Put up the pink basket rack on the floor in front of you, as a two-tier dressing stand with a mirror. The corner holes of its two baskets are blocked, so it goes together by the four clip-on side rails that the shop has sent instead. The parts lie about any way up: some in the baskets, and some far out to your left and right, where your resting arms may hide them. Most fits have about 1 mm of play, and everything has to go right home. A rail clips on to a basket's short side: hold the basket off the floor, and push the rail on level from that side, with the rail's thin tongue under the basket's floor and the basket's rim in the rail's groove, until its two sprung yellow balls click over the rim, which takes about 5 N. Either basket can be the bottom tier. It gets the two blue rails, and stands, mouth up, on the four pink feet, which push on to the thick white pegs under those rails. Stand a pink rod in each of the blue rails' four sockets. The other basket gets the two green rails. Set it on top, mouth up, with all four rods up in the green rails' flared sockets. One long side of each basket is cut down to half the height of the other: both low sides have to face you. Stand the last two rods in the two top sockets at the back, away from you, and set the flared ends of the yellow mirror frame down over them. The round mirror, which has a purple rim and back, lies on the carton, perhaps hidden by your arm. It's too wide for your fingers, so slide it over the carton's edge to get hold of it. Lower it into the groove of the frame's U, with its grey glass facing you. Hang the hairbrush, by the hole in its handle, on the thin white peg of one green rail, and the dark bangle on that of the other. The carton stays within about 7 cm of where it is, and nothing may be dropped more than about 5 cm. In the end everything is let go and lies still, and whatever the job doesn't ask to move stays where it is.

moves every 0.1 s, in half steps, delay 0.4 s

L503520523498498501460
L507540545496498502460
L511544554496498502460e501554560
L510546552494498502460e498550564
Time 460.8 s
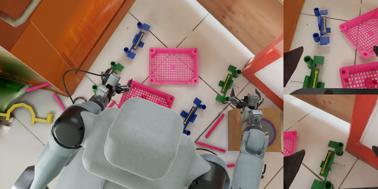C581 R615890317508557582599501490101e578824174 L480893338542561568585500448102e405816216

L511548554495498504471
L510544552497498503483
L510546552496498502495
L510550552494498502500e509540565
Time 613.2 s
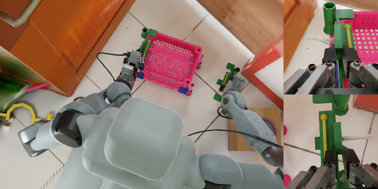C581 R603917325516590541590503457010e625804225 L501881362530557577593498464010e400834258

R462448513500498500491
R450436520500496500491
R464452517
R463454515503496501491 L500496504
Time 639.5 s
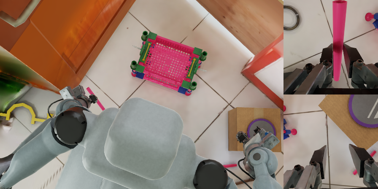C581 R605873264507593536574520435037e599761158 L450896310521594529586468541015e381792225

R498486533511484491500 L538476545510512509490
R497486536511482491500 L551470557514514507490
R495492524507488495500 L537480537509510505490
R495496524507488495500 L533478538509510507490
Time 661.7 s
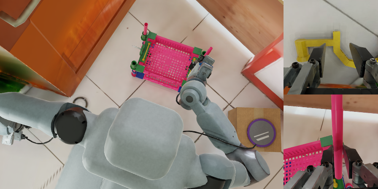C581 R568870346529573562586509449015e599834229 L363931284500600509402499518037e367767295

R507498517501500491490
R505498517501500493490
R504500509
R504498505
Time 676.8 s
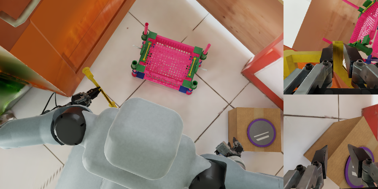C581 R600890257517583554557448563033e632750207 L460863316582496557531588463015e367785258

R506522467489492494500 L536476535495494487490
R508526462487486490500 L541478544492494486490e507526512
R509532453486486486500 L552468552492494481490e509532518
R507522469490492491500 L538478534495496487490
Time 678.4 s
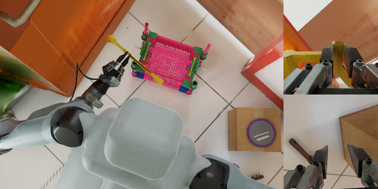C581 R606910227526592530517465592033e628763195 L490847349566482573568557453015e376808259

R504510488497494499500 L518488512495498493490
R504510488497494499500 L518488512495498493490
R502506488 L510486504
hold
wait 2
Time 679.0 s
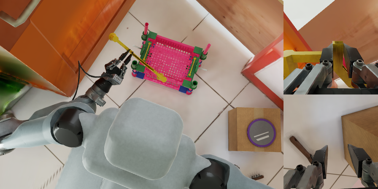C581 R606911225526592530514466593033e628763195 L492846351565481574570554453015e377810259

R501510491495494498500 L513492512498498494490
R501510491495494498500 L513494512498498494490
R507504495 L507492506
R505500502
R503500503
R503498503
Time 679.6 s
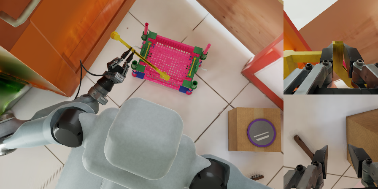C581 R606912224525593528512468594033e628764194 L494845352564480575571552453015e378812259

R503498503
R503500503
R503500503
hold
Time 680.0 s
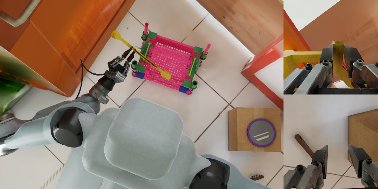C581 R606912224525593528512468594033e628764194 L494845352564480575571552453015e379812259

hold
R503498503
R503498503
hold
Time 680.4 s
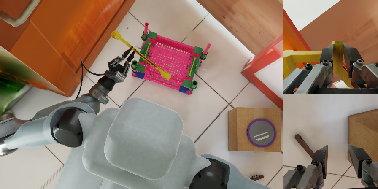C581 R606912224525593528512468594033e628764193 L494845352564480575571552453015e379812259

hold
R506510493493490503500 L522494517491492493490
R509522485483478507500 L545488536481486486490
R515518490486482503500 L545478527485490484490
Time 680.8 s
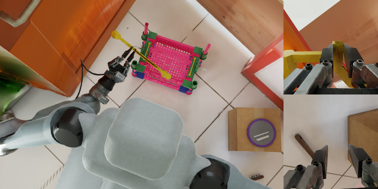C581 R606912224525592528512468594033e628764194 L494845352564480575571552453015e380814259

R516518491487482501500 L544478529487490484490
R511524485483476505500 L550484538482488482490
R513518490486482503500 L544480529488492486490
R518518491486482503500 L543478530488490486490
R511524485483478507500 L550484538480486482490
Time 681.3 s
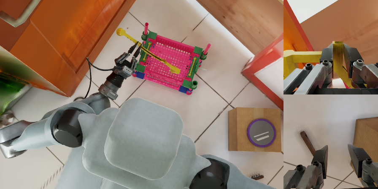C581 R607916220518596521499479598033e629763195 L501844359555485582580539454015e387822257

R516518491488484503500 L545480527485490484490
R515520490487482501500 L544478529488490486490
R511526485483476505500 L549486536482488483490
R514520488486482503500 L543480530488492486490
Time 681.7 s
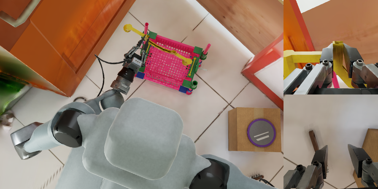C581 R608921217511599511484490598033e628763195 L510841366546491588587524458015e398832256

R520520490494490491500 L534484525489492489490
R514522481498492486500 L531492524489492489490
R506522478497496488500 L532488520491492489490
R509518479495496489500 L522494517491494493490
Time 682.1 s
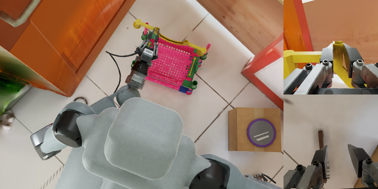C581 R611925214509600502470500595033e627767191 L519838373538496592592510463015e414842256

R505510491500498494500 L515494509496498495490e508508531
R503506492505504487500 L506494504e487500538
R506506489510506481500 L504496500
R495510476508508482500 L504500498
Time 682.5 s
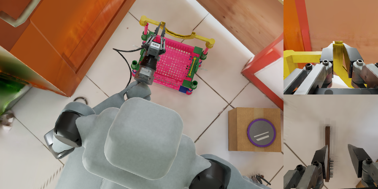C581 R613929211516599501466505594033e624771187 L524837376534501594594502466015e422845257

R498506484504504490500
R499506487506506489500 Le491498521
R506506489510508481500 Le489498526
R498510479510510481500e449538443 L504496500
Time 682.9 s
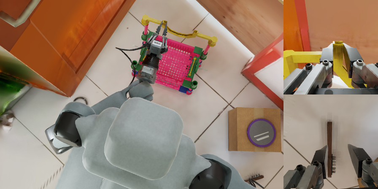C581 R614930209528596506470503595033e621776183 L524836377533500594594501467015e421845261

R498506484506506489500e456522451 L504498500
R504502488
R506500500
hold
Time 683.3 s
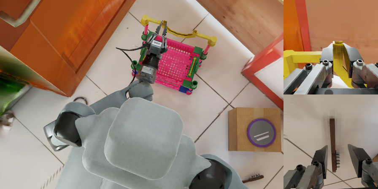C581 R614931208539592511474499597033e617780178 L524836377533500594594501467015e420845263

hold
hold
hold
L496516502502500504490
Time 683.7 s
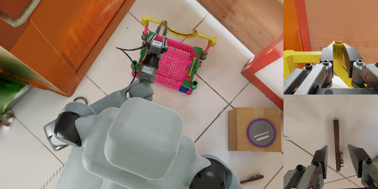C581 R614931206540591511476499597033e613782173 L524836377533500594594501467015e420845264

L493532503505502507490
L494532502505502507490
L499524498
L503516497500500504490
L503516497
L501516497e494498511
L501514497501500502490e492498512
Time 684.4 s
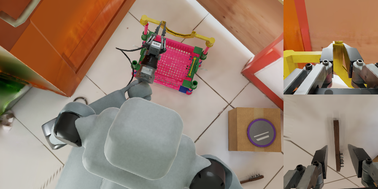C581 R614931206540591511476499597033e612783173 L524841377534499594594506466015e418845265

L516512496
L527510491
L519512492499502498490
L504514498498502496490
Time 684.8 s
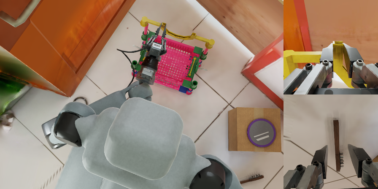C581 R614931206540591511476499597033e612783173 L524844377534499594594507466015e419845265

L496516502
L496516502498500496490
L491522504
L485524506497500497490e487496510
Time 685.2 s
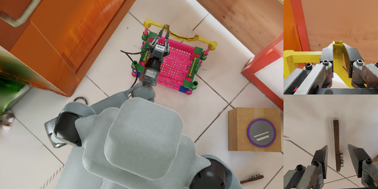C581 R614931206540591511476499597033e612783173 L527845376535499594594506466015e420845266

L485520506e485494510
L495514504
L501512502
L501516502
